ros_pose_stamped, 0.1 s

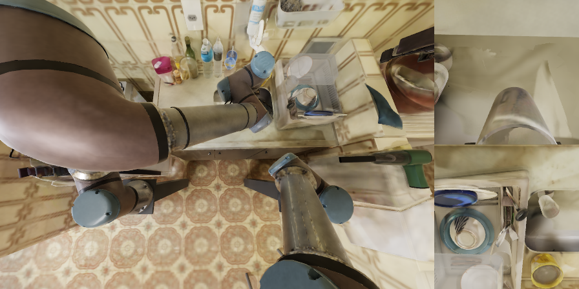R 369 -446 626, 46 -1 -89, 0 100 -1, 88. L 518 -150 244, 26 1 -97, -1 100 1, 63. Camera 101 -1 857, 24 -1 -97, -1 -100 1
right_pose: {position: {x: 0.3689, y: -0.4462, z: 0.6260}, orientation: {x: -0.002, y: 0.971, z: -0.003, w: 0.239}}
right_gripper: {position: 0.0875}
left_pose: {position: {x: 0.5182, y: -0.1499, z: 0.2438}, orientation: {x: -0.006, y: 0.992, z: 0.006, w: 0.129}}
left_gripper: {position: 0.0631}

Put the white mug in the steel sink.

right_gripper: {position: 0.0876}
left_pose: {position: {x: 0.5198, y: -0.1917, z: 0.1667}, orientation: {x: -0.006, y: 0.991, z: 0.004, w: 0.130}}
left_gripper: {position: 0.0229}
